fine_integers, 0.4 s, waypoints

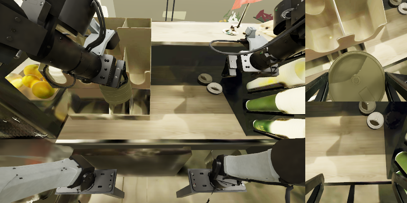R 276 -299 303, 47 -1 -88, -1 -100 0, 98. L 215 123 335, 57 -27 -78, -35 -93 6, 81. Camera -79 13 568, 65 -2 -76, -1 -100 2
27567,-29901,30266,30432,-153,7608,9820,21481,12326,33488,27668,-4688,9550,8069

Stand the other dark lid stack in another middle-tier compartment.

27578,-29895,30294,30428,-156,7629,9820,26507,15206,39748,28667,-1005,11143,7548
